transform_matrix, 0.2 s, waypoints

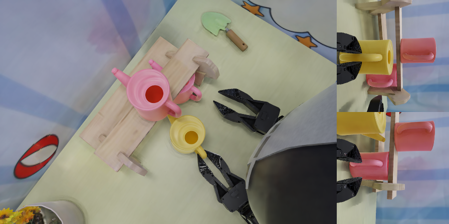R 200 -82 83, 98 18 -12, 19 -98 1, 29. L 135 77 68, 97 -22 -9, -22 -97 0, 14. Camera 210 140 764, 11 -14 -98, -77 -64 0
right matrix: 0.116 0.187 0.976 0.200 0.029 -0.982 0.185 -0.082 0.993 0.006 -0.119 0.083; gripper: 0.029
left matrix: 0.090 -0.224 0.970 0.135 -0.024 -0.975 -0.223 0.077 0.996 -0.003 -0.093 0.068; gripper: 0.014

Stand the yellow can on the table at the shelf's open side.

right matrix: 0.115 0.187 0.976 0.200 0.028 -0.982 0.185 -0.082 0.993 0.006 -0.118 0.083; gripper: 0.030
left matrix: 0.087 -0.204 0.975 0.154 -0.017 -0.979 -0.204 0.069 0.996 0.001 -0.089 0.067; gripper: 0.000
